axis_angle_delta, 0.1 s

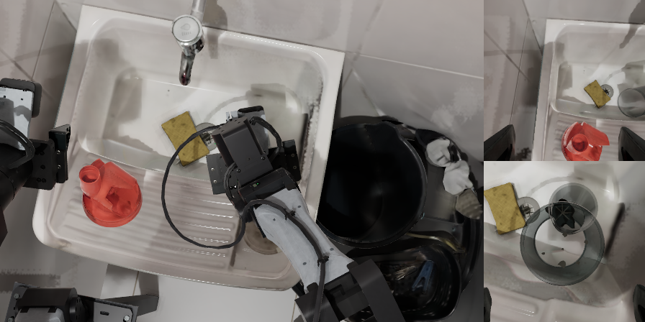R 318 -12 12, 40 12 -91, 36 -93 4, 98. L 253 265 269, 65 4 -76, 6 -100 0, 72. Camera 111 -35 1073, 18 4 -98, 19 -98 0

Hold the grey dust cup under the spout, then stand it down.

right position: 0.8 0.3 -0.4; rotation: 0.25 -0.30 -0.92 10.7; gripper: 9.8
left position: 0.0 0.0 0.0; gripper: 7.2
